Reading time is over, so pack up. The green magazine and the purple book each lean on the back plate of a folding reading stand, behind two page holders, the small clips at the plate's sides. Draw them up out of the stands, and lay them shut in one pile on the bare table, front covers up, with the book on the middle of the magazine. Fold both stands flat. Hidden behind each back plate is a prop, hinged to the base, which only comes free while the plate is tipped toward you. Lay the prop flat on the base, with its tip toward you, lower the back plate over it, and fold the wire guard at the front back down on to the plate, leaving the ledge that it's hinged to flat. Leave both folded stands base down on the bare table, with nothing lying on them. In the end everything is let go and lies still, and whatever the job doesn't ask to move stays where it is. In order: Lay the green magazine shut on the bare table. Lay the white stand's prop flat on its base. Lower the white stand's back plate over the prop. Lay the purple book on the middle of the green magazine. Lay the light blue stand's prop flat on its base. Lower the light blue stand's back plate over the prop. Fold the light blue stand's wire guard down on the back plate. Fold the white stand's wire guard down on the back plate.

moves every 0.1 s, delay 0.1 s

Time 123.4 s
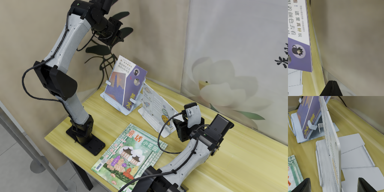C549 R537677380458537583590505544043 L481639450540580546552439560000

R502508507
R503507505
R503508503
R503508502
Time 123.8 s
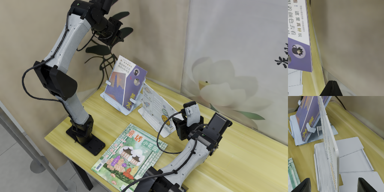C549 R537676381458535584590504544043 L481639450540580546552439560000

R502509502
R502509501
R502508501
R502506501
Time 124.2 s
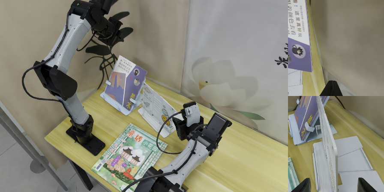C549 R538678381459536584590503543043 L481639450540580546552439560000

R501503501
hold
hold
hold
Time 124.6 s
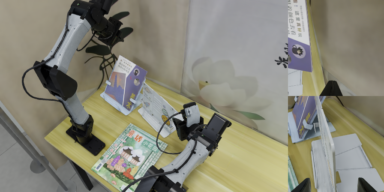C549 R538679382460537584591503542043 L481639450540580545552439560000

hold
R493505512500500500491
R486511524500500500491
R489510523500501500495
R496508529501504500493
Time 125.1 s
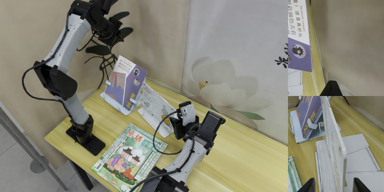C549 R533682385456538581589505546035 L481639450540580545552439560000

R499504535502505500493
R505503535499505508490
R516500530497506515494
R526494527497508520495
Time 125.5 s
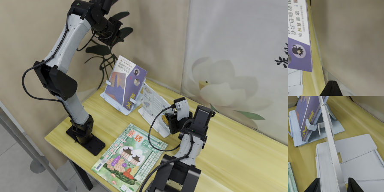C549 R531688393455540580589513544024 L481639450540580545552439560000

R528487527499507522500
R527486527500507523500
R526487526501507523500
R525489525502508523500
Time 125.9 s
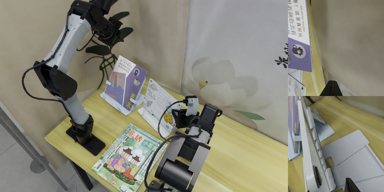C549 R540692401454536581586539531021 L481639450540580545552439560000

R525491524503509523500
R525493524503510523500
R526495524503512522500
R525498522502513521500
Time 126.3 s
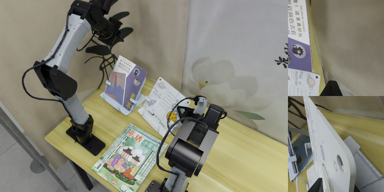C549 R546695407456530585579558520021 L481639450540580545552439560000

R524500521502514520500
R525505520499516518504
R526508519497518517500
R525511518494520514506
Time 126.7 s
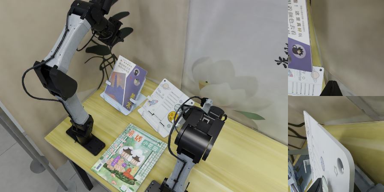C549 R552700412463526589566575506024 L481639450540580545552439560000

R525513517492521511500
R523515516489521507506
R521515514487519503500
R518510512489514501500
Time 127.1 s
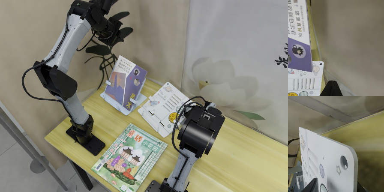C549 R557707415476533591555582485031 L481639450540580545552439560000

R517510509488512499505
R515509507488510498500
R512508506488509497500
R510503505491507497500
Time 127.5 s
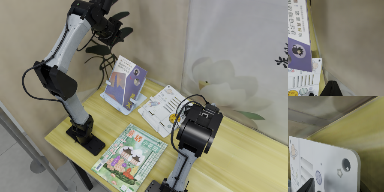C549 R560713416485546588550580467036 L481639450540580545552439560000

R509501504492505496500
R509499504492504496500
R508498506491503496500
R507497506491502495500
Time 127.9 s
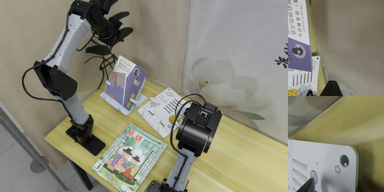C549 R561718415490558581548574453036 L481639450540580545552439560000

R507495506493501495500
R506493505497500495500
R506491505500500496500
R506490506502499496500
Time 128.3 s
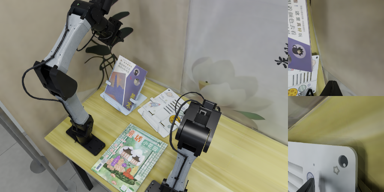C549 R561719416491564576548570447036 L481639450540580545552439560000

R505490506502499496500
R505490505502499496500
R505490505502500496500
R505490505503500496500
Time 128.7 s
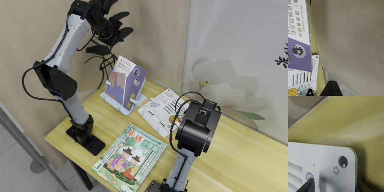C549 R562719416491565576548569446036 L481639450540580545552439560000

R504490505503500497500
R502490505503500498500
R501491504503500499500
R500493503
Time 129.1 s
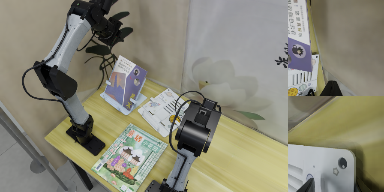C549 R563718416493565576550568447036 L481639450540580545552439560000

R500496503
R499498502
R499499502
R499499502
R499499502
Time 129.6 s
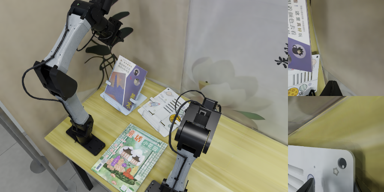C549 R563717417494564577550568447036 L481639450540580545552439560000

hold
hold
hold
hold
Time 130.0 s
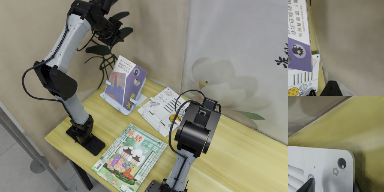C549 R563716417494563577551569448036 L481639450540580545552439560000

R500500493
R501499486
R501498480
R500498475
R501484470
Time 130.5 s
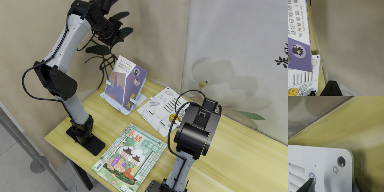C549 R563714415494562578551570449036 L481639450540580545552439560000

R500471467498498501500
R488466475499492501505
R476473484499486501505
R465491497499481502500
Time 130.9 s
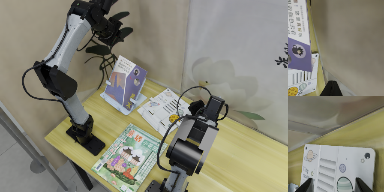C549 R564698411494554584555572457039 L481639450540580545552439560000

R460501505500478502500
R457503510502476501500
R459502513504476500500
R462502515505476499500
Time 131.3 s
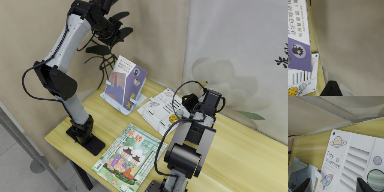C549 R552691415476548584563574475041 L481639450540580545552439560000

R462502516506476499500
R463500518508476499500
R463499518508476498500
R464498518508476498500
